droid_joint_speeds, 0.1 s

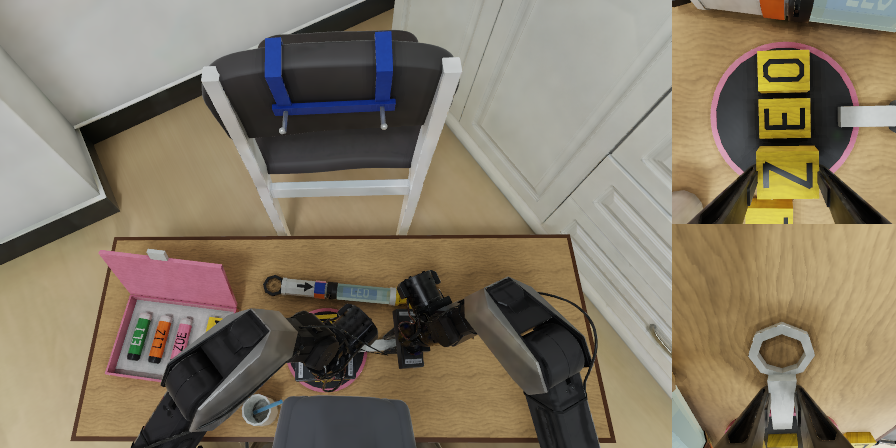R joints 27 133 -67 -3 16 112, 320 -85 313, -3 45 -89, -100 -7 0, 22. L joints -49 137 -84 24 13 -50, 264 37 336, 0 -1 -100, 7 -100 1, 51. Camera 160 -1 1276, 41 3 -91, 2 -100 -2

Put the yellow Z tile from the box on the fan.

[0.00, 0.00, 0.00, 0.00, 0.00, 0.00, 0.91, 0.03, -0.02, 0.13, -0.15, -0.01, 0.01, 0.62]
